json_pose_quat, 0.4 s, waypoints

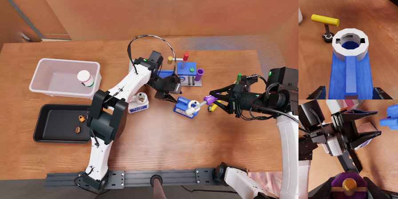R 271 -187 273, 40 74 -54, -48 -34 -81, 27. L 333 -88 121, -36 -78 -51, -90 44 -3, 45. Camera 68 36 801, 35 0 -94, -3 -100 -1
{"right": {"position": [0.271, -0.187, 0.273], "rotation": [0.475, -0.816, 0.324, -0.055], "gripper": 0.027}, "left": {"position": [0.333, -0.088, 0.121], "rotation": [0.411, 0.454, -0.742, 0.271], "gripper": 0.045}}

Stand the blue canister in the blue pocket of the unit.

{"right": {"position": [0.270, -0.184, 0.271], "rotation": [0.479, -0.813, 0.329, -0.046], "gripper": 0.000}, "left": {"position": [0.312, -0.109, 0.109], "rotation": [0.430, 0.465, -0.729, 0.258], "gripper": 0.046}}
